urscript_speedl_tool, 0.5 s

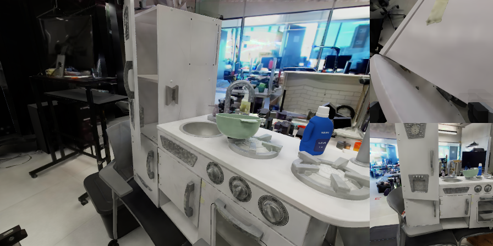R -191 -190 722, -3 94 34, 91 16 -38, 78. Camera 484, 1 32 95, 100 -3 0

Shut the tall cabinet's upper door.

speedl(in_tool([0.009, 0.047, -0.006, -0.02, 0.02, -0.06]), a=5)
rq_move(0)
